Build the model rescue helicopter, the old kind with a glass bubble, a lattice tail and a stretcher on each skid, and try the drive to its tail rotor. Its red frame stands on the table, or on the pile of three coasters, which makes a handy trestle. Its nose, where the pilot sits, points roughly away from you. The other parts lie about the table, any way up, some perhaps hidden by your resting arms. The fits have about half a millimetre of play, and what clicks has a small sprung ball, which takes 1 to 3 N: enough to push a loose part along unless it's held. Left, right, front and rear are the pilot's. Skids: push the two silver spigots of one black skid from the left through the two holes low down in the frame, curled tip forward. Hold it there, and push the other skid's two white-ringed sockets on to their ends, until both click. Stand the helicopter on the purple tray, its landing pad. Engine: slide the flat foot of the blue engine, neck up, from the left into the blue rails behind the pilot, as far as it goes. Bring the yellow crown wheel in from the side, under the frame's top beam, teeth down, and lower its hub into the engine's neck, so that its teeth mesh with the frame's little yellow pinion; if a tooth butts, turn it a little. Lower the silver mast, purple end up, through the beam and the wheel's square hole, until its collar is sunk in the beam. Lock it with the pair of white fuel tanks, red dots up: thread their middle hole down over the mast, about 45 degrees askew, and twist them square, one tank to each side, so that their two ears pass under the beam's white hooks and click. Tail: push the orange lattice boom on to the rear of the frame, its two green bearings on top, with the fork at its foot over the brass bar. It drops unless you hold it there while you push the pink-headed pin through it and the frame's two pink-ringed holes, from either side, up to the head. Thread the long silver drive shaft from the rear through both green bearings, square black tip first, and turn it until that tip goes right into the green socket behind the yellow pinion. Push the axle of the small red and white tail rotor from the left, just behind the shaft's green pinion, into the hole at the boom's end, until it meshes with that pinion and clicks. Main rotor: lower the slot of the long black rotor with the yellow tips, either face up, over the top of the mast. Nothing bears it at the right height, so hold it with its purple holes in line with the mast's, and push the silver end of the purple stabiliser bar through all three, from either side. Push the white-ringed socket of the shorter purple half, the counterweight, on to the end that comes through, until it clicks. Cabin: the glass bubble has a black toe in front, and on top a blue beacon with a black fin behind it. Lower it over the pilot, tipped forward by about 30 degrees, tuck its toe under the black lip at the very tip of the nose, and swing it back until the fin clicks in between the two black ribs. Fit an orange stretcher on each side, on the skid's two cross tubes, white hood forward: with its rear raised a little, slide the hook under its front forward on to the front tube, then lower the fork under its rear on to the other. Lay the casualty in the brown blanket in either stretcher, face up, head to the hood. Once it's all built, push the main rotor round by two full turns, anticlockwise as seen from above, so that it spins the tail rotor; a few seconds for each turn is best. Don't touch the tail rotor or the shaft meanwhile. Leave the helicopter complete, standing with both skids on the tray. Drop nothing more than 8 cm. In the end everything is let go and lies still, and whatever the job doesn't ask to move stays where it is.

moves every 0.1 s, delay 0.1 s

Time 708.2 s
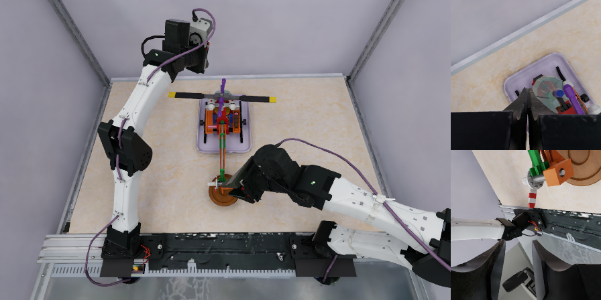C560 R494665315433566534553574459034 L475651427543550575586501450000

L493526504497504502500
L501534496496504502500
L504531494496503502500
L505522494499503501500
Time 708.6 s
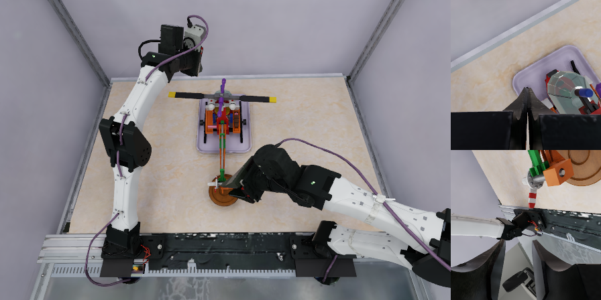C560 R494665315433566534553574459034 L469663429542556571586500449000

L505503498504502499500
L503502495504502499500
L500498491504502499500
L495483483506502498500
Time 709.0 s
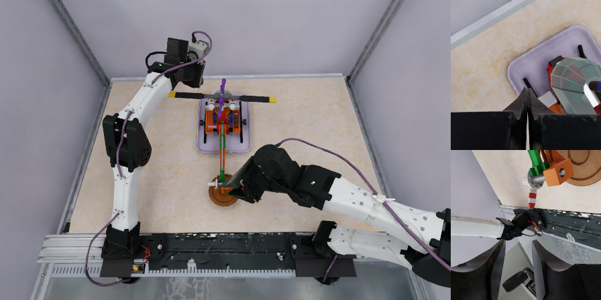C560 R494665315433566534553574459034 L469676428541563567586499449000

L490471476509502497500
L489463467510502497500
L489460463511502496500
L492464474511501496500
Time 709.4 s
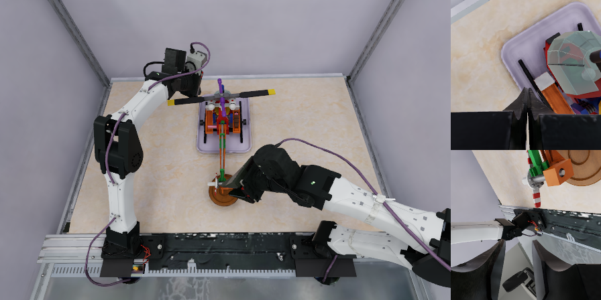C560 R494665315433566534553574459034 L466679418541564565585499448000

L497471473509501496500
L500479469508501497500
L502486463505501498500
L506484459505501498500
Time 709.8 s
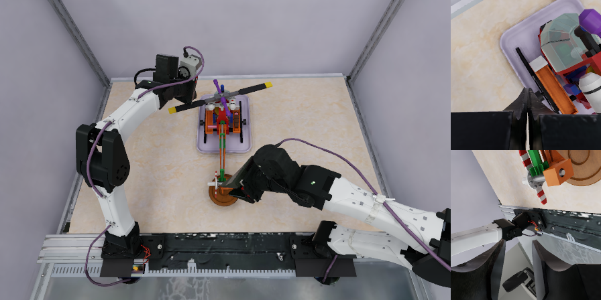C560 R494665315433566534553574459034 L463675409542562567585499448000

L514478459507500497500
L517480460507500497500
L522483461506499497500
L524485464505498497500
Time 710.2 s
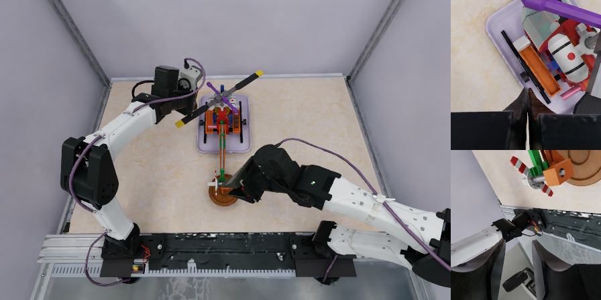C560 R494665315433566534553574459034 L466674396543561566584500445000

L523489467504497497500
L527491468503497497500
L530490469503496497500
L524490477504496497500
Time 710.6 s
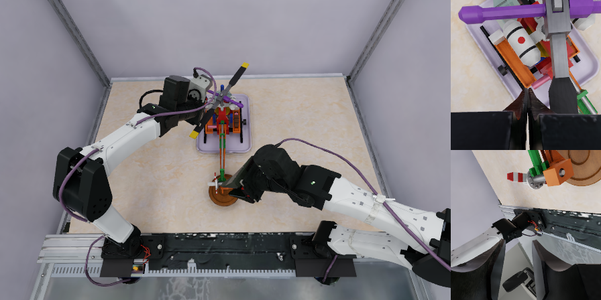C560 R494665315433566534553574459034 L475673386544560566583501444000

L526490480503496497500
L526491483503495497500
L528490486503495497500
L532490488503496497500
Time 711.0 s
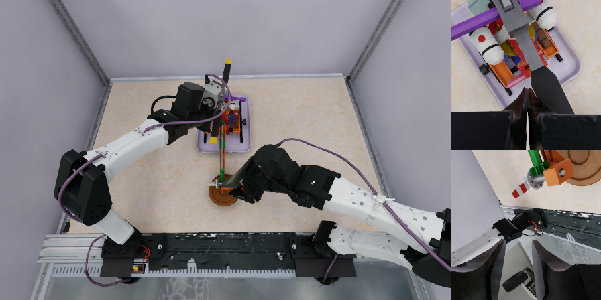C560 R494665315433566534553574459034 L483673379544560567583501444000

L529490494503496497500
L526492499503495497500
L517496500502495497500
L516497500501496498500
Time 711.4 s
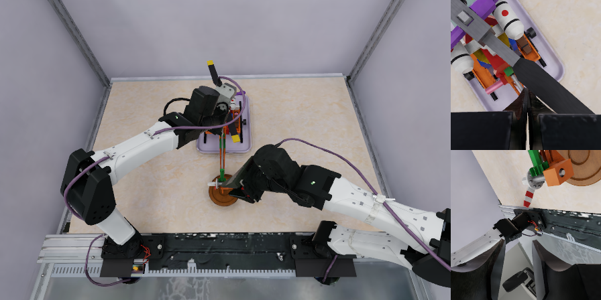C560 R494665315433566534553574459034 L492671376545559567583501444000

L516495501502496497500
L515493501502497497500
L514495500501497498500
L513495500501498498500
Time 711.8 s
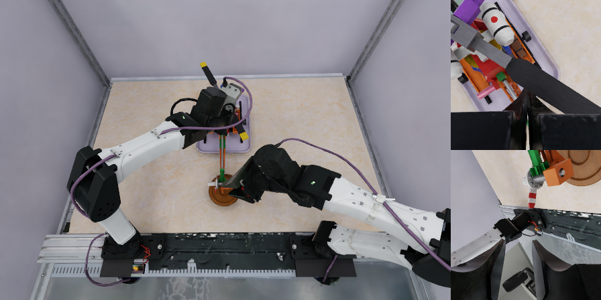C560 R494665315433566534553574459034 L496671377544559568584501445000

L512495501501497498500
L511497499
L511498498
L511498498
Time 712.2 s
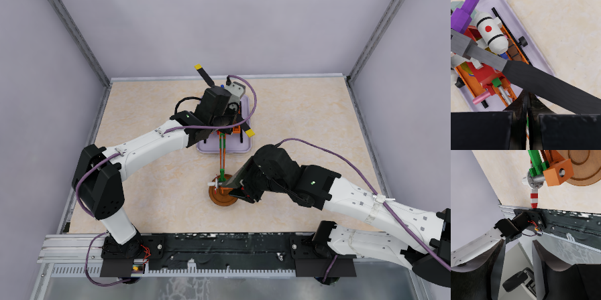C560 R494665315433566534553574459034 L499671378544558569584501446000

L508498498
L505498497
L503498497
L503498497
